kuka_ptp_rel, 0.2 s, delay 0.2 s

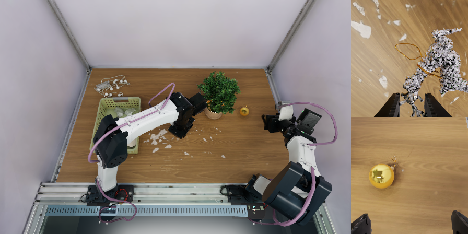R joints -36 67 38 -14 -33 -27, 309 -416 136, 81 8 -59, 9 -100 -1, 63. L joints -54 113 99 -71 -3 -108, 243 -8 115, 10 -4 -99, 81 -57 10, 19. Camera -112 19 849, 51 0 -86, 0 -100 0

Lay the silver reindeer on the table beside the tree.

R: GRIP(64.3)
L: PTP_REL {A1 -1.71, A2 2.38, A3 2.11, A4 0.57, A5 -0.20, A6 0.19}
L: GRIP(16.3)
